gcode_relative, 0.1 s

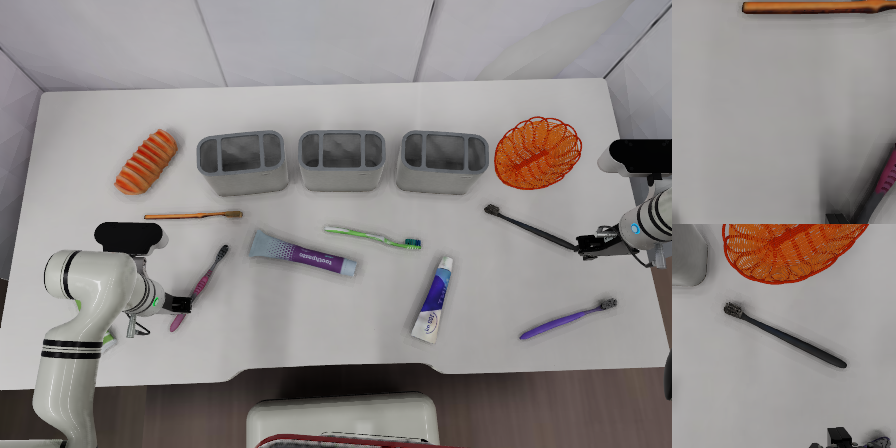R 331 -396 127, 0 0 -100, -1 -100 0, 0. L 268 304 8, 1 0 -100, -1 -100 0, 0. Camera 151 21 877, 30 -1 -95, -2 -100 1

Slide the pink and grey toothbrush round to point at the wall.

T2 G91 G1 X-5.6 Y-8.4 Z0.7 A0.2 B0.0 C0.1 S0.0
